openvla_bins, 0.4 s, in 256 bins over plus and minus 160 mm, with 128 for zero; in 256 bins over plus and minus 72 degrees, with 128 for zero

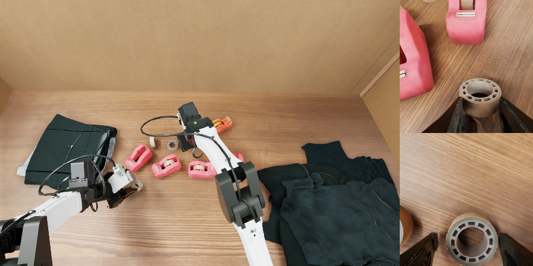R -33 33 982, -14 18 97, 93 -33 19, 60. L -237 186 873, 60 2 80, 51 76 -41, 35. Camera 889, 2 -49 -87

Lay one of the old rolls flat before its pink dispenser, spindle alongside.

128 128 128 128 129 128 166 128 127 128 128 129 128 91
